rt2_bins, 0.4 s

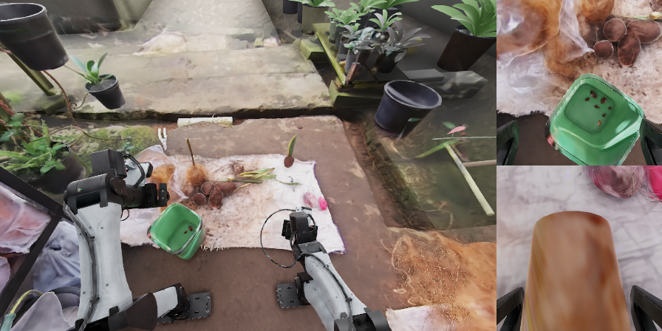R 233 -249 36, 63 -23 -74, -32 -95 2, 83. L 271 260 302, 46 -2 -89, -1 -100 1, 98. Camera -68 -32 842, 63 -4 -78, -9 -100 -3

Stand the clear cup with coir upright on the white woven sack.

0 127 126 121 128 135 128 66 128 128 128 128 128 128 0
